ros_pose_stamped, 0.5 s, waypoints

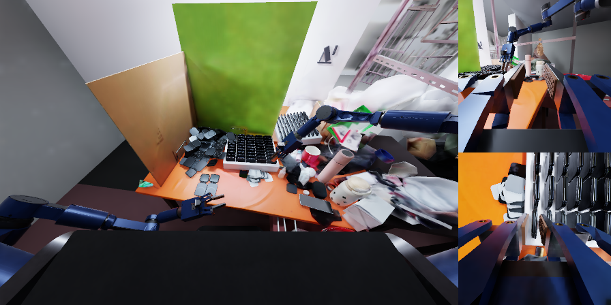R 517 -261 104, 0 43 -90, 100 -8 -4, 16. L 253 35 122, 19 -96 23, -98 -19 0, 30. Base. Camera 21 -1 682, 68 1 -73, 1 -100 0
right_pose: {position: {x: 0.5169, y: -0.2615, z: 0.1043}, orientation: {x: -0.719, y: -0.659, z: -0.149, w: 0.163}}
right_gripper: {position: 0.0159}
left_pose: {position: {x: 0.2530, y: 0.0347, z: 0.1220}, orientation: {x: 0.479, y: -0.395, z: 0.605, w: 0.499}}
left_gripper: {position: 0.0296}
base: {forward: 0.0000, left: 0.0000, turn_left: 0.000}

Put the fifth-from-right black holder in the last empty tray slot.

right_pose: {position: {x: 0.4861, y: -0.2604, z: 0.1609}, orientation: {x: -0.719, y: -0.660, z: -0.150, w: 0.162}}
right_gripper: {position: 0.0453}
left_pose: {position: {x: 0.2528, y: 0.0347, z: 0.1218}, orientation: {x: 0.478, y: -0.396, z: 0.605, w: 0.498}}
left_gripper: {position: 0.0304}
